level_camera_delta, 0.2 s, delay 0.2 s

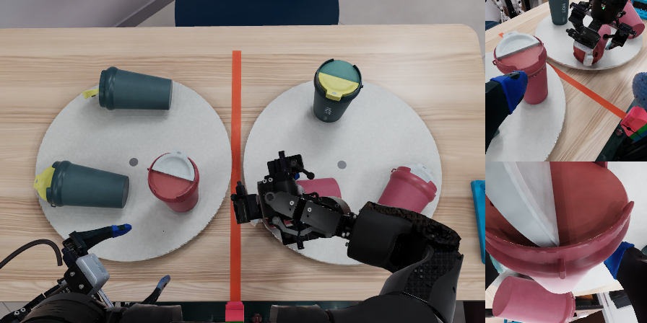R 92 896 243, 24 94 23, -19 -19 96, 76. L -150 747 123, 75 25 61, 63 0 -77, 91. Camera 964, -1 94 34, 100 1 0

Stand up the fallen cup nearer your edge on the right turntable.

R500492500499501508482
